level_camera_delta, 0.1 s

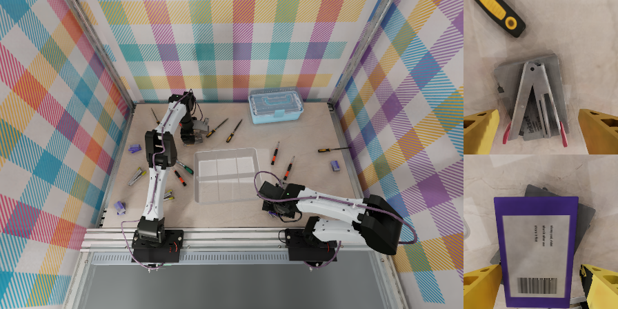R 187 911 279, 3 98 21, 97 2 -25, 73. L -206 913 651, 5 100 -2, 2 -2 -100, 75. Camera 950, 0 86 51, 100 1 0

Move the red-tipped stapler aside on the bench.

R500500500499500497499 L501508502499500501499
